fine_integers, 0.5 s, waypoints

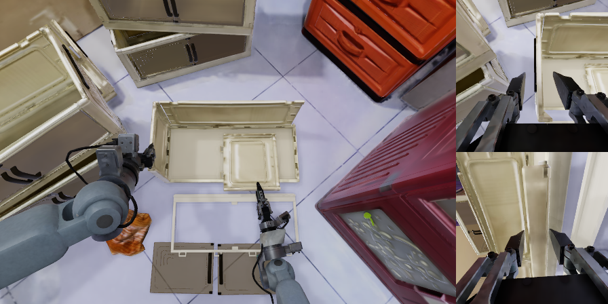R 479 -124 48, 95 29 -14, -14 -2 -99, 37. L 529 223 278, 64 7 -77, 11 -99 0, 39. Camera 323 -36 1016, 27 3 -96, 9 -100 0
47868,-12384,4830,-14343,10893,-9186,3719,52909,22273,27752,-29134,-1649,-10624,3938

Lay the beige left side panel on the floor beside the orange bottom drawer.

44475,-12202,5728,-14820,10910,-8879,3172,54173,22286,25195,-29123,-1670,-10638,4013
